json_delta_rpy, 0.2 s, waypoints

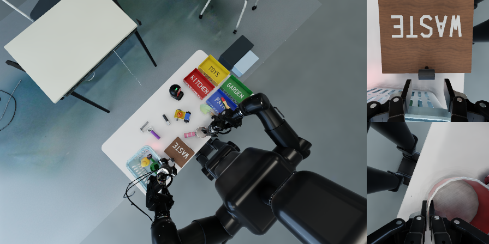R 250 -64 40, -10 24 -96, 93 38 0, 6. L 308 261 166, 0 -26 -97, -100 -3 0, 47. Camera 385 66 1047, 7 -7 -100, -71 -71 0

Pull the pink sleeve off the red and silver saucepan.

{"right": {"position": {"x": 0.2, "y": -1.2, "z": 19.6}, "rotation": {"roll": 0.0, "pitch": 0.0, "yaw": 0.1}, "grip": 0.00}, "left": {"position": {"x": -0.1, "y": 0.2, "z": 0.0}, "rotation": {"roll": 0.0, "pitch": 0.0, "yaw": 0.1}, "grip": 0.55}}
